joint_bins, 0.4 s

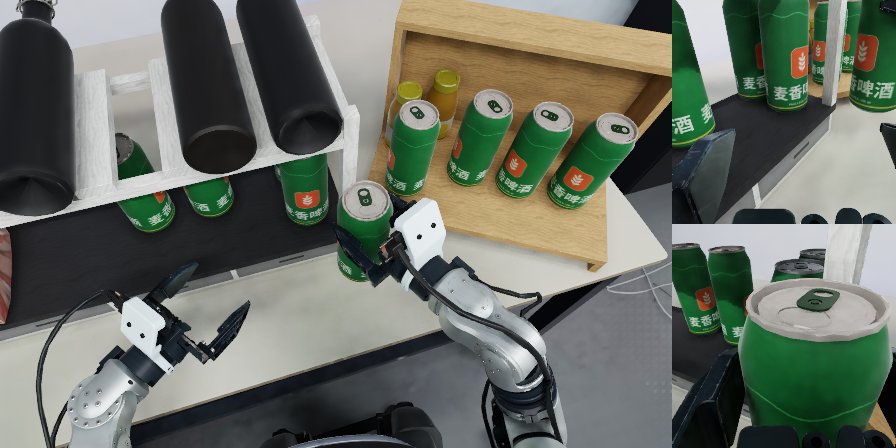R joints -29 -25 -4 -39 44 63 -3, 347 -67 204, 85 52 -8, 52 -85 0, 65. L joints -4 29 17 -28 -29 35 -45, 302 120 145, 71 -71 -5, -71 -71 1, 84. Camera 64 9 681, 49 -8 -87, -16 -99 0

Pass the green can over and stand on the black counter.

116 137 149 133 128 126 135 155 133 130 123 117 122 130 119 254
